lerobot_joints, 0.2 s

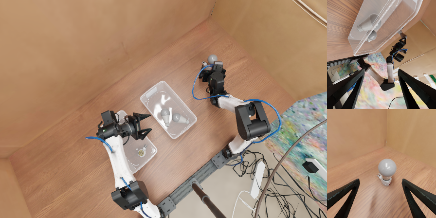R joints -21 107 47 39 17 7, 438 -475 127, 72 -60 -35, -64 -77 -1, 92. L joints -13 127 115 -79 63 -50, 381 4 214, -21 -86 -45, 69 -46 56, 72. Camera 228 24 1026, 20 -14 -97, -61 -79 -1
{"right_j1.pos": -20.5, "right_j2.pos": 107.3, "right_j3.pos": 47.1, "right_j4.pos": 38.7, "right_j5.pos": 16.7, "right_j6.pos": 7.4, "right_grip.pos": 98, "left_j1.pos": -12.8, "left_j2.pos": 127.2, "left_j3.pos": 115.2, "left_j4.pos": -79.4, "left_j5.pos": 63.0, "left_j6.pos": -49.9, "left_grip.pos": 76}

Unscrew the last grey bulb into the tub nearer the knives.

{"right_j1.pos": -21.1, "right_j2.pos": 107.3, "right_j3.pos": 45.4, "right_j4.pos": 39.0, "right_j5.pos": 18.8, "right_j6.pos": 7.0, "right_grip.pos": 98, "left_j1.pos": -13.3, "left_j2.pos": 127.3, "left_j3.pos": 115.4, "left_j4.pos": -78.9, "left_j5.pos": 65.4, "left_j6.pos": -49.8, "left_grip.pos": 78}
